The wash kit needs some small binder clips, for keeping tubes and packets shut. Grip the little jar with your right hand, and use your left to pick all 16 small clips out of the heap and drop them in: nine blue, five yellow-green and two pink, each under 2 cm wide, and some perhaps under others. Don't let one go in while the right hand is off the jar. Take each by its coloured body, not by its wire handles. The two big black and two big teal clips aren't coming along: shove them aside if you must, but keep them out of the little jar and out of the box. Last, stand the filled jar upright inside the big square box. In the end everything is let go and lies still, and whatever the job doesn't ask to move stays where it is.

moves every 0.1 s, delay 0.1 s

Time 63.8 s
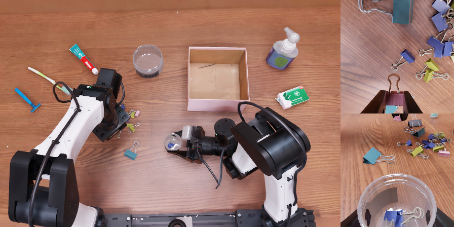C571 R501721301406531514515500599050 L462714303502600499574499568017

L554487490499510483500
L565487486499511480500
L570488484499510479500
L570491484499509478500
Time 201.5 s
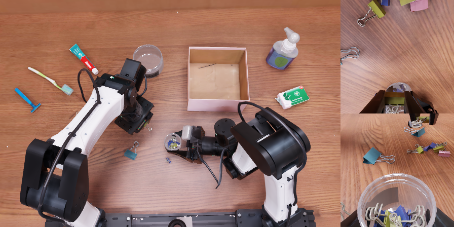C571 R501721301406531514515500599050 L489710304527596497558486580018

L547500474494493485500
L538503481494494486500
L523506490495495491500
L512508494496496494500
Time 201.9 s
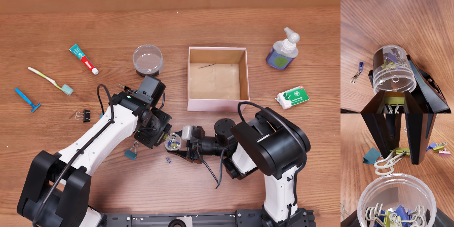C571 R501721301406531514515500599050 L502711297540591495552482584018

L506506499497498497500
L503504500498499498500
L503502500
L502503501
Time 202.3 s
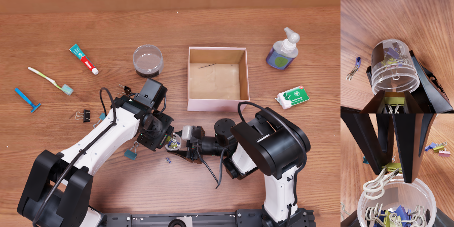C571 R501721301406531514515500599050 L503711297542591495550482584018

L502503501
L502503501
L502503501
L501503500
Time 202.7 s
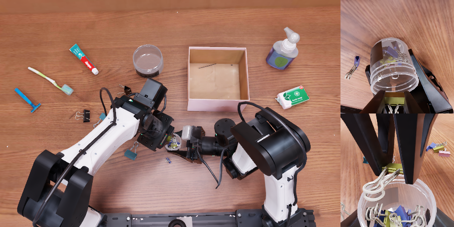C571 R501721301406531514515500599050 L503711297543590495550481584018

L500503500
L500503500
L500502500
hold
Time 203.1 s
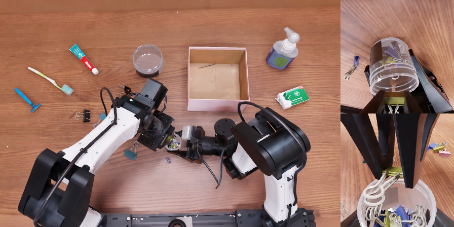C571 R501721301406531514515500599050 L504712297543590494550482585018

hold
hold
L499500500500500500514
L499500500500500500510
L500500501
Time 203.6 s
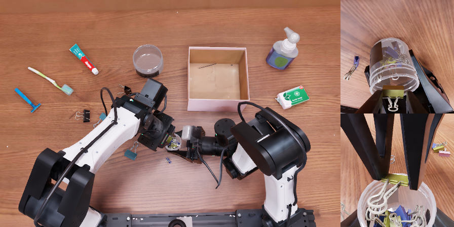C571 R501721301406531514515500599050 L504712297543590494550482585029

L500500500
hold
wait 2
L488495506506511505500
L477489512511521509500
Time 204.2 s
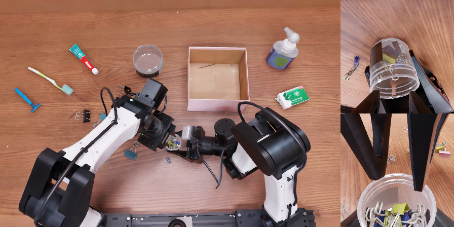C571 R501721301406531514515500599050 L502712296541591492554483583028

L459482525518536514500
L446477538523546517500
L436480543523554520500
L432484543522559522500
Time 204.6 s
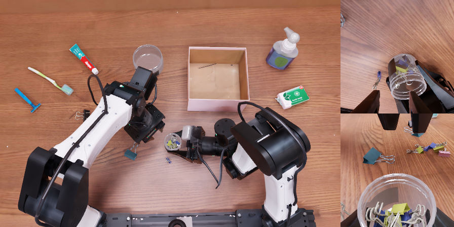C571 R501721301406531514515500599050 L487706302527596492578483560028

L439491538517558522500
L447496531513554521500
L465513521508539516500
L478528512505525511500
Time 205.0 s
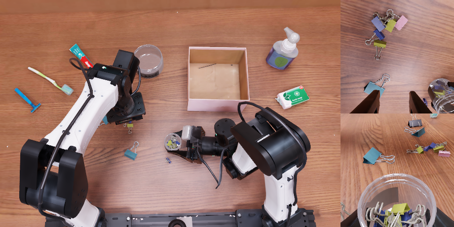C571 R501721301406531514515500599050 L470708313506600499599494511028

L488530505502514507500
L490527497499508505500
L492514499500504504500
L493506501500503503500
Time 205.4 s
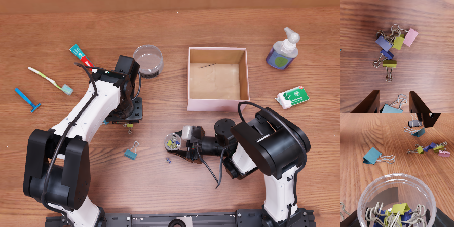C571 R501721301406531514515500599050 L468715313504600499600496504028

L493502501500502503500
L494501502501502503500
L494500502501502503500
L494500502501502503500
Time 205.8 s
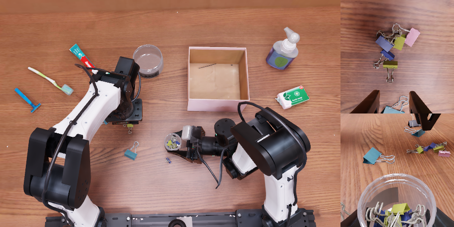C571 R501721301406531514515500599050 L468716313503600499600497503028

L495500501501501503500
L496500501
L498500500
hold
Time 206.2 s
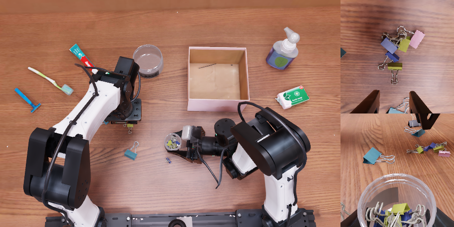C571 R501721301406531514515500599050 L467716314501600499600499502028

hold
hold
hold
L502499496
L504498491
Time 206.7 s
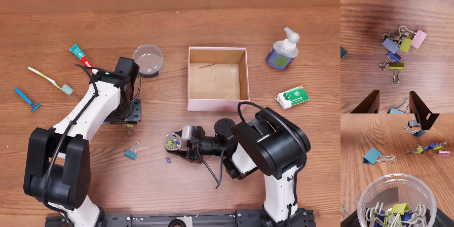C571 R501721301406531514515500599050 L466717313500600498600500502028

L505502491
L506503494
L506510498
L505517499
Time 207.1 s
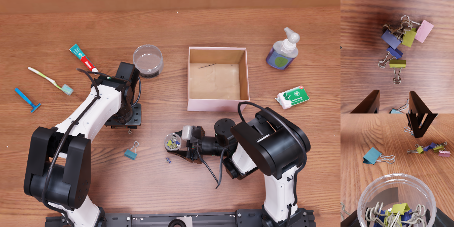C571 R501721301406531514515500599050 L467721311500600499600500501028

L502518499
L498519498
L498518497
L499517497
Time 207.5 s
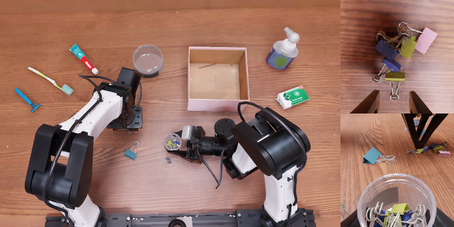C571 R501721301406531514515500599050 L467726311501600501600499501028

L500511498
L500508498
L500504499
L500503499
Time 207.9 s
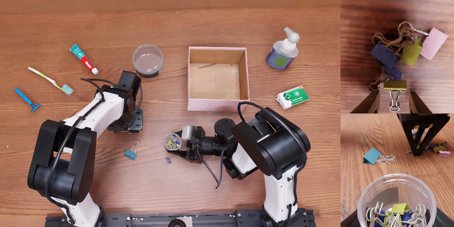C571 R501721301406531514515500599050 L467729311501600500600499501028

L500502499
L500502499
L500502499
L500502499
L500501502
L500501504
L500501507
L500501510
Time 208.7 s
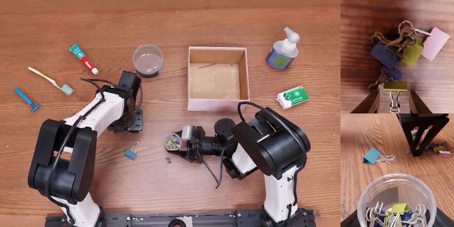C571 R501721301406531514515500599050 L467729311501600499600499501028

L500501511
L500501511
L500501509
L500501508
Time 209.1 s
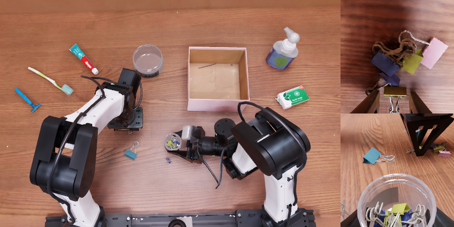C571 R501721301406531514515500599050 L467729313501600499600499502028

L500501506
L500501506
L500501506
L500501506
L500501504
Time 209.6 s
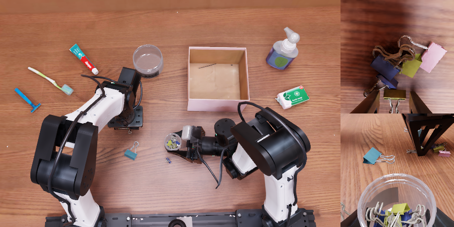C571 R501721301406531514515500599050 L467729314501600499600499502028

L500501504
L500501503
L500501503
L500501502
L500501502
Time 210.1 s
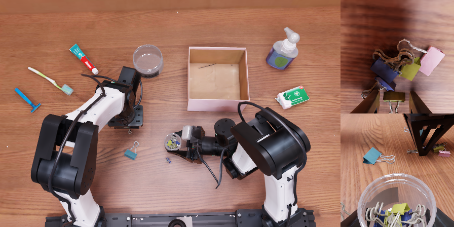C571 R501721301406531514515500599050 L467729314501600499600499502028

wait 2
L499501501499500500495
L499501500499500500495
L499501499499500500490
L500501498499500500490
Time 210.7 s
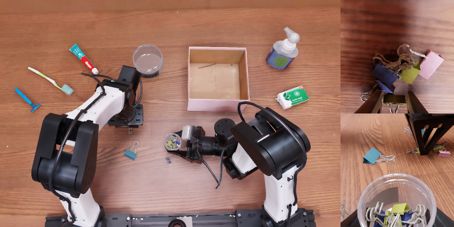C571 R501721301406531514515500599050 L467729315501600499600499502020

L500501498499501500491
L500501498499501500493
L500501498499501500495
L500501498499500500495
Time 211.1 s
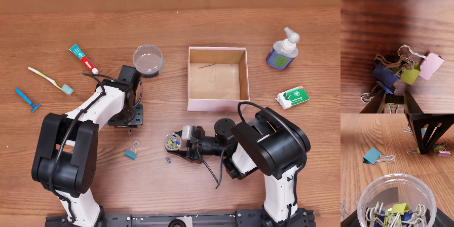C571 R501721301406531514515500599050 L467729315501600499600499502018

L501494504499500500505
L503487510
L504477511
L504467510504500499500
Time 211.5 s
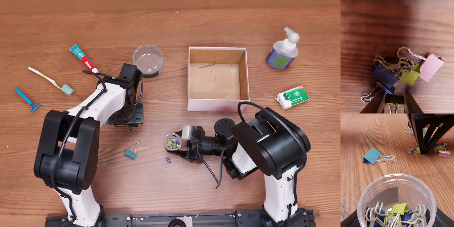C571 R501721301406531514515500599050 L467727315500600495600500502018

L506462504505500498500
L509458500506500498500
L510460500508500498500
L511465501509500497500
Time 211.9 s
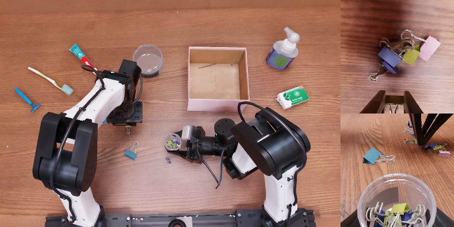C571 R501721301406531514515500599050 L467722313499600493600501502018

L510473501508499498500
L507479501506499498500
L506482501505499498500
L506483502505499498500
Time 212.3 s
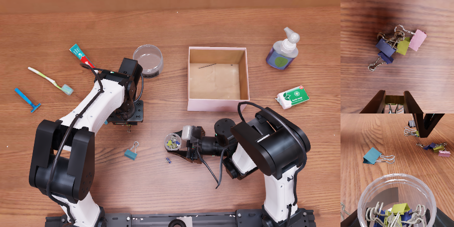C571 R501721301406531514515500599050 L468719313500600495600500501018

L506483502506499498500
L506483502506499498500
L505485502505499498500
L503492500
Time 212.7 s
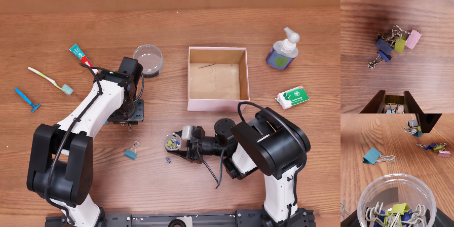C571 R501721301406531514515500599050 L469715314501600500600499502018

L501498499
hold
hold
L512495493499503495500
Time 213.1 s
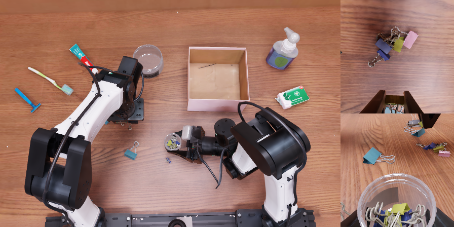C571 R501721301406531514515500599050 L469715314501600500600499502018

L523491488498506489500
L540486479498510483500
L552485472498512478500
L561489467497514475500
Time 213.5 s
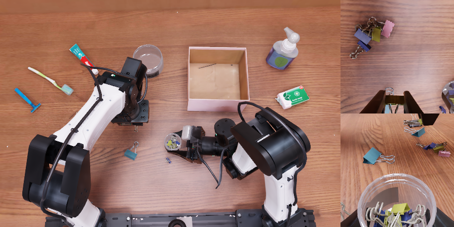C571 R501721301406531514515500599050 L481711308516599499598484493018

L565492466497514474500
L558499474498512475500
L549503479497510477500
L529507487497506485500
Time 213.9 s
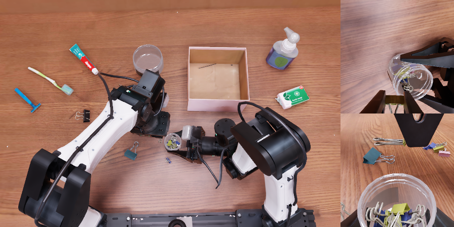C571 R501721301406531514515500599050 L497710302537593497591463481018

L515510491497503491500
L506508495497501496500
L503506497497501498500
L502505498
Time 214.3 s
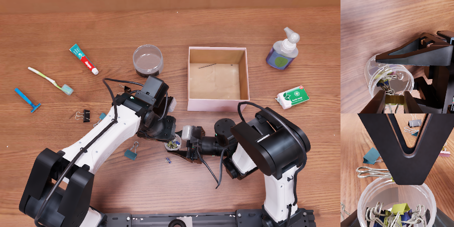C571 R501721301406531514515500599050 L501712300542590495588457480018

L502505498
L502505499
L502505499
L501505499
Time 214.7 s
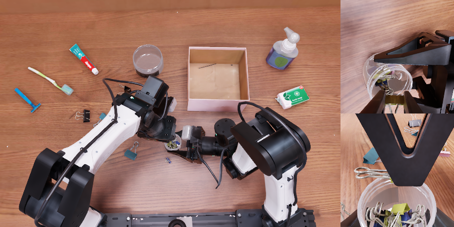C571 R501721301406531514515500599050 L501712300543590494588457480018

L501505499
L500504500
L500503500
hold
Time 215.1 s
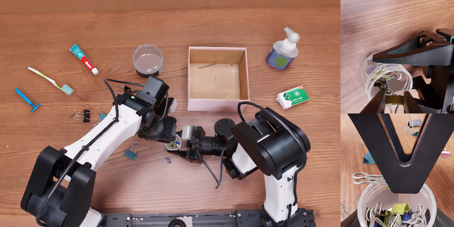C571 R501721301406531514515500599050 L501713299543590493588456480018

hold
hold
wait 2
L499500500501500500514
L500500501501500500508
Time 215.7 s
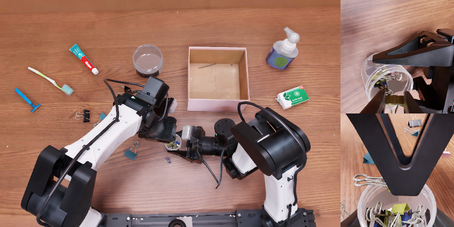C571 R501721301406531514515500599050 L501713299543590493588456480023

hold
hold
hold
hold
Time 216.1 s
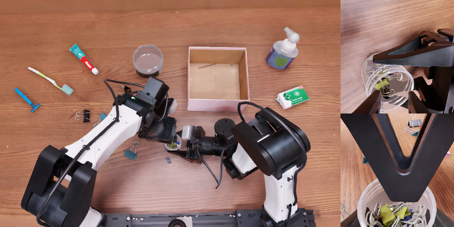C571 R501721301406531514515500599050 L501713299543590493588456480026

hold
L487493508503504505500
L474488514506509510500
L454481529510515515500
L440478543513519519500
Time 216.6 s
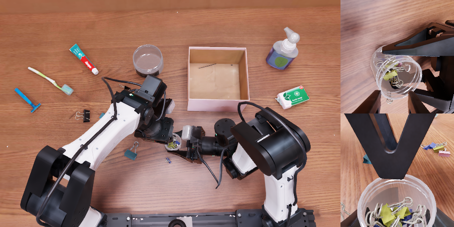C571 R501721301406531514515500599050 L492709302534594491590465472026

L430482549514522522500
L427488548513525524500
L434495540510525523500
L443499533508524522500
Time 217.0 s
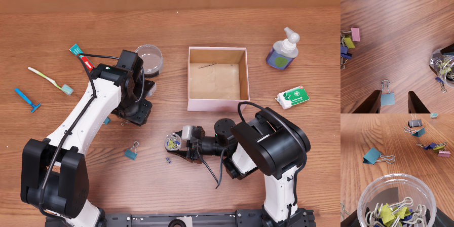C571 R501721301406531514515500599050 L473705315515599496588485454026

L463515520505517516500
L479530511503511510500
L488533504500505506500
L490530495496502504500
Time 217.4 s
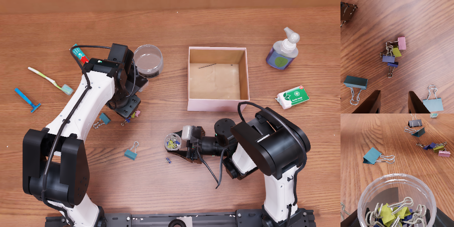C571 R501721301406531514515500599050 L465712321504600500581497442026

L492517497497501503500
L493508499
L494504499
L494503499
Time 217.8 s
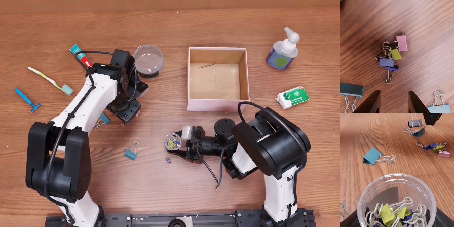C571 R501721301406531514515500599050 L464715320503600498580497440026

L495504499
L495503499
L497503499
hold
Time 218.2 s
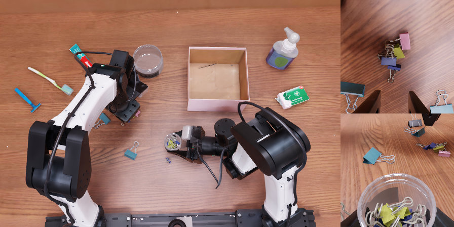C571 R501721301406531514515500599050 L463716320502600498580497441026

hold
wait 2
L498510498500510500500
L495521496500521500500
L495529495499519500500
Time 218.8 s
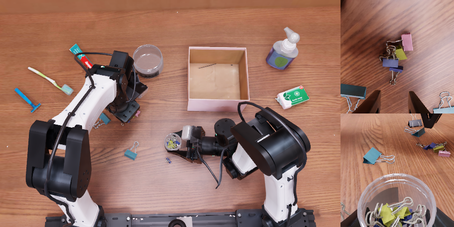C571 R501721301406531514515500599050 L463719321501600499576498435026

L497530495499513500500
L500523497499507500500
L500517497499504500500
L501509500
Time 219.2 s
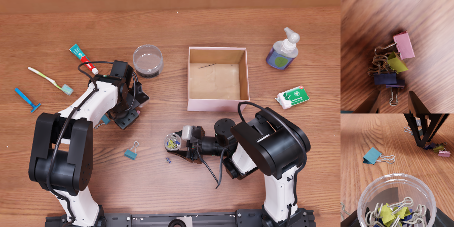C571 R501721301406531514515500599050 L462728320501600498569498428026

L501505500
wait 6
L502502501
L502502502
L503502503
L504502504
L505502504
L505502505
L505501505
L504502505
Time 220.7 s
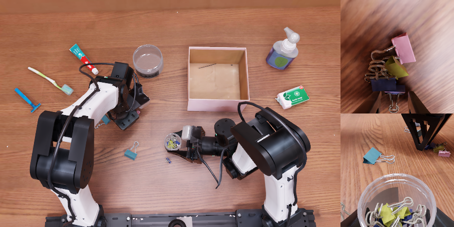C571 R501721301406531514515500599050 L462729320501600498569498427026

L504502504
L504502504
L504502504
L504501503
L503502502
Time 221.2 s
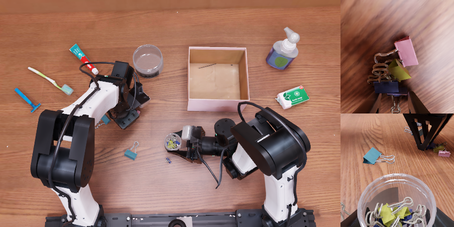C571 R501721301406531514515500599050 L462729321500600498569498427026

L502502501
L502501500
L502501499
L502501499
L502501499
L502501499
L502501499
L502501499
L502502499
L502501499
L503501498
L504501497
L505501498
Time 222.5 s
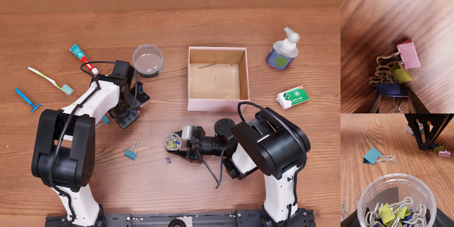C571 R501721301406531514515500599050 L462729321500600498568499427026

L506501499
L506501499
L506501499
L505501498
L505501498
L505501498499499499495
L505501498499499499495
L505501499500499499490
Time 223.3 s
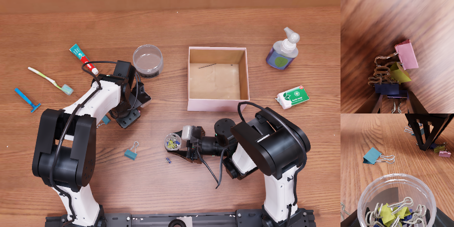C571 R501721301406531514515500599050 L462729321499600498568499426021

L504501499500499499490
L503501499500499499492
L502501499499498499494
L502501499499498499495
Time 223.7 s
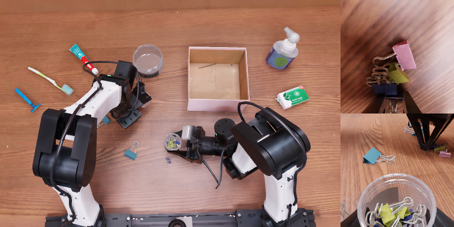C571 R501721301406531514515500599050 L463729321499600498567499426016

L502501499500498499495
L504494505500499499505
L505487511
L505477510
